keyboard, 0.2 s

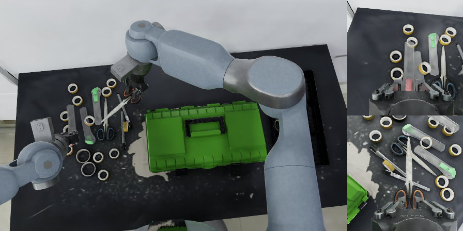R -144 938 369, -23 97 -12, -71 -8 70, 19. L -338 937 236, -10 88 46, 98 0 21, 28. Camera 1014, 0 95 30, 100 0 0

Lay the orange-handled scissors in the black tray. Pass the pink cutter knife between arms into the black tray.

R> d5 r2 w2 e1 x19 L> r1 w1 x28
